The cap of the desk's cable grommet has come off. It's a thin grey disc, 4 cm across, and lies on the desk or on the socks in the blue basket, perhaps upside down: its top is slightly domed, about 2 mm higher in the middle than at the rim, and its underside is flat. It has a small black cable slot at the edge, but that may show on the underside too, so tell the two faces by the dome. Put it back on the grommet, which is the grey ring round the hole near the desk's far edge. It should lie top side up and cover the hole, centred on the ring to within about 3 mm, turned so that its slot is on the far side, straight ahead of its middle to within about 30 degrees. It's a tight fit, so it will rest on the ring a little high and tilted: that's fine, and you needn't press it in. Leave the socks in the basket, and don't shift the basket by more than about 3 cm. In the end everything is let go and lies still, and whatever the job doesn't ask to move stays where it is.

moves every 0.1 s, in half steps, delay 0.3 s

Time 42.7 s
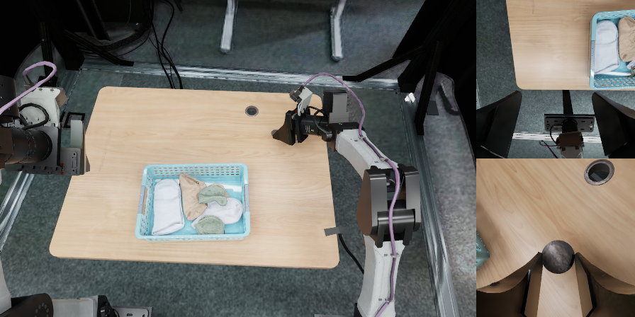C561 R532698379423546544560530574038 L411640321501587550600502494086

R498544511522492490490 L502500476493498498500
R497544510518494491490 L501498480
R498544505516494492490 L502498482
R497540503514496493490 L502498482
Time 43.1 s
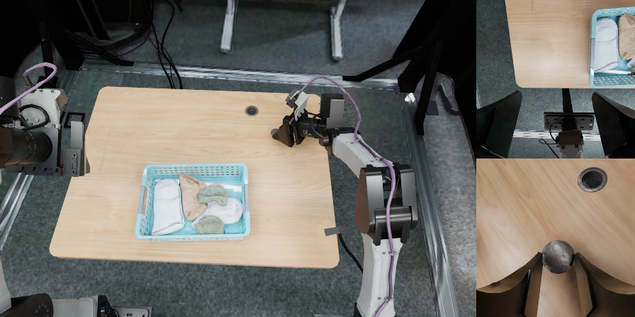C561 R532702382423544546557516581038 L412640320501588548600502494086

R497540503514496493490 L502498482
R496540501512496491490 L502498482
R496534501510496492490 L500498483
R496530499506498493490 L500498483
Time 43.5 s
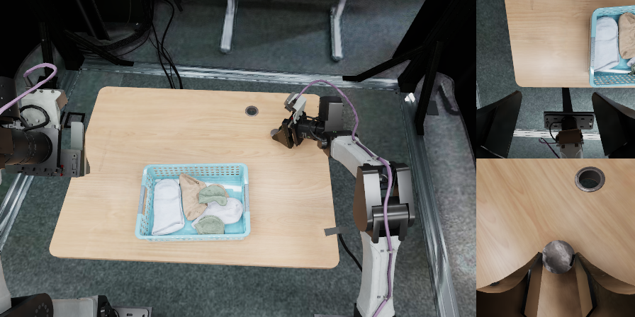C561 R532705383423543547556510582038 L412640320501588548600502494086

R495526498505498496490 L502498482
R497524497505498496490 L502498482
R497524497 L502498482
R497524497 L500498483
